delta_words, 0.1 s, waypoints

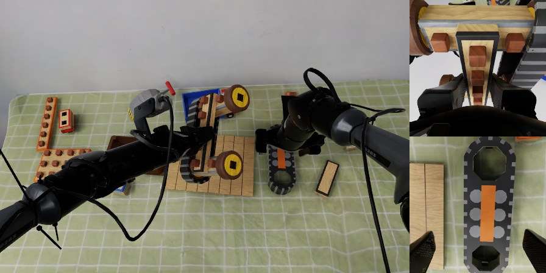R 150 628 358, -6 98 18, 100 6 -4, 89. L -30 490 319, 76 36 54, -59 74 33, 31. Camera 711, -4 84 54, 100 5 0

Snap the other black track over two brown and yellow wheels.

R right 11 down 13 away 5 tipnear 1 cw 2 tipright 4 open 1 L left 1 ccw 1 close 13
